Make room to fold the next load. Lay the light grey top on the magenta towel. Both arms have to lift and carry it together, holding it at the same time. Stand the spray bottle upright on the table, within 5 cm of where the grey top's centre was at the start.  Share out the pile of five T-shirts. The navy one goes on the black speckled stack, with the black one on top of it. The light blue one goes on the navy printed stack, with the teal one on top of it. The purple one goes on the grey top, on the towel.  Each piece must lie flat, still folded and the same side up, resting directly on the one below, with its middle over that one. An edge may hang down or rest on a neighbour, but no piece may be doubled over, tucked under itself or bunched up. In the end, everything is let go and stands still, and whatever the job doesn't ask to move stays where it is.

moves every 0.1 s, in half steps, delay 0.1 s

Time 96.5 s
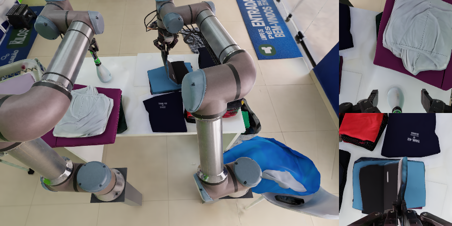C561 R497687456500600499402500481009 L392677427500600500402500479074

R621312526502534500490
R604304520503546503490
R600316505503560503490
R599332490505572503490
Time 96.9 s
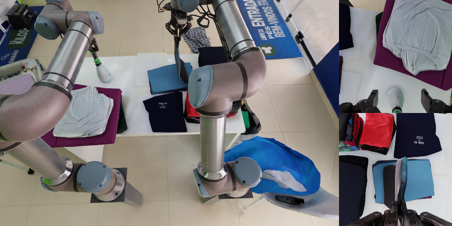C561 R509668459499600500400499494009 L392677427500600500402500479074

R614368465505586503490
R627398447505596505490
R644432427505606505490
R658460412505612505490
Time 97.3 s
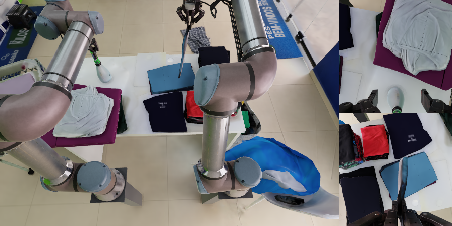C561 R523654455498600502405498530009 L392677427500600500402500479074

R669478402507616506490
R674488398507618506490
R677494394507620506490
R678496392507620506490
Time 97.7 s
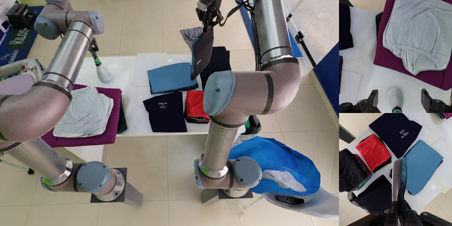C561 R543652444498600505430495571009 L392677427500600500402500479074

R668504400507616506490
R657512410505612505490
R618540447505598505490
R583566482505586503490
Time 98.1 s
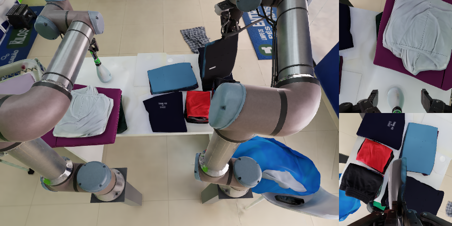C561 R563653433499600508471492595009 L392677427500600500402500479074

R549580535503562503490
R526588579504542501490
R512592615502526500490
R504596639502514500490
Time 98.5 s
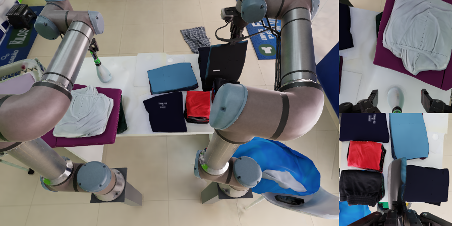C561 R569663437500600509496491599009 L392677427500600500402500479074

R498602654502506500490
R496608664
R495612668
R496614670
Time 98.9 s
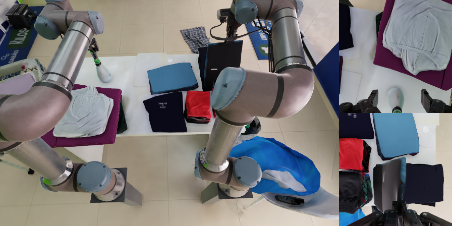C561 R569678459499600509498491600009 L392677427500600500402500479074

R495612668
R495612666
R496608662
R496604656
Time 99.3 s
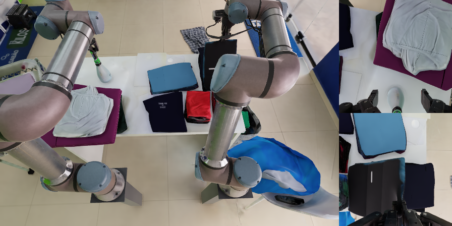C561 R569692478499600510498490600009 L392677427500600500402500479074

R496600647
R496596639
R496594629
R497592619
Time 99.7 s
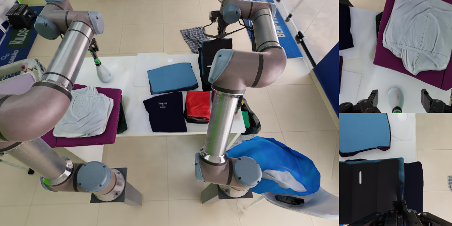C561 R569703494499600510498490600009 L392677427500600500402500479074

R496592604
R497592592
R497592578
R498592565
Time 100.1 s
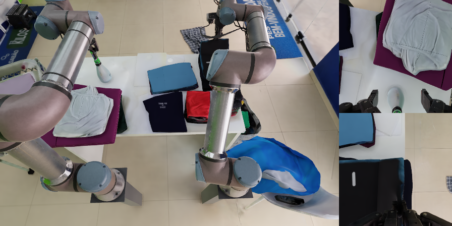C561 R568716507499600510498490600009 L392677427500600500402500479074

R497592551
R497592543
R498580531
R498568524
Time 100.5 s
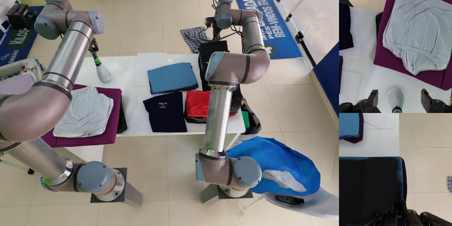C561 R568726512499600510498490600009 L392677427500600500402500479074

R498544516500500500516
R498526510500500500516
R498510508500500500516
R499502504500500500516
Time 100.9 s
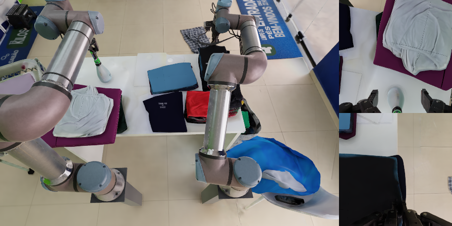C561 R568732514499600509498491600021 L392677427500600500402500479074

R499498504500500500509
R498496501
R498496501
R498496501
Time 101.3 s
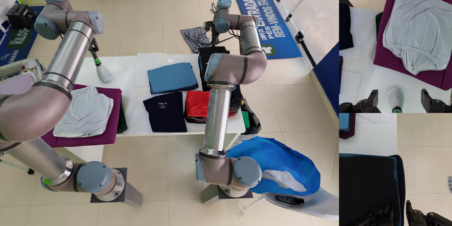C561 R568732514499600509498491600026 L392677427500600500402500479074

hold
hold
hold
hold
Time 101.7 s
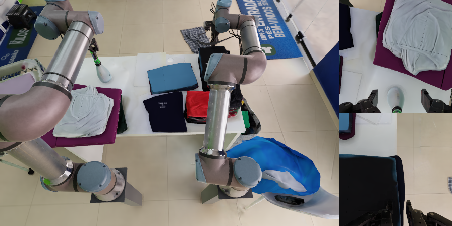C561 R568731514499600509498491600026 L392677427500600500402500479074

hold
R497490497
R493478494
R477452484500496498514
R461426474500492498514
R423414452500476498526
R392416431499460498526
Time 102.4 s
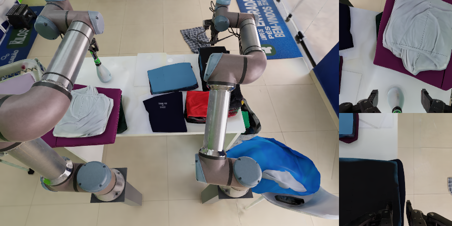C561 R565726512500600509496491599037 L392677427500600500402500479074

R360424411499442498526
R338432397499430498523
R324444388497420497520
R317454384497416495519
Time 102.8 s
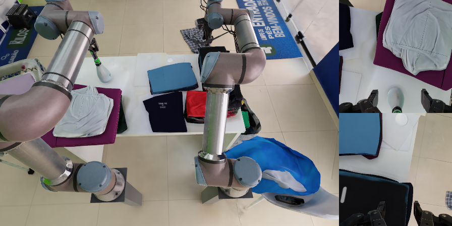C561 R548718502499600508472492596062 L392677427500600500402500479074

R312468380497412495512
R310480380497408495511
R308494377497406495506
R308504377497404495500
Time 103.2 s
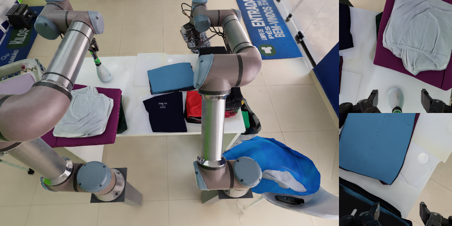C561 R525715487498600506439494579073 L392677427500600500402500479074

R308512377497402495500
R308518377497402495500
R306522377497400495500
R307524375497400495500
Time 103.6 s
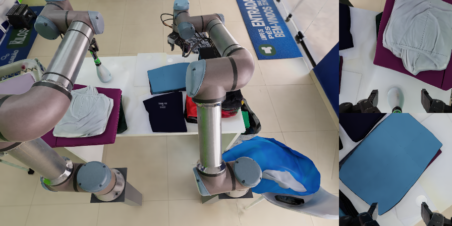C561 R502717473498600503413497548075 L392677427500600500402500479074

R308524377497400495500
R310524378497402495500
R326522388497410497500
R342520398497418497500
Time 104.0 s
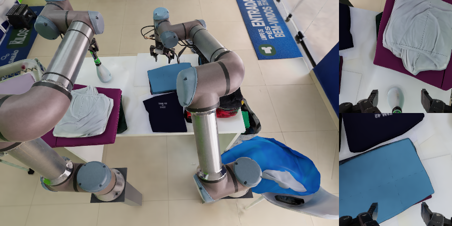C561 R478720458499600501400499509075 L392677427500600500402500479074

R378518420497436497500
R407518437497452497500
R440510460499468498500
R465506477500482500500
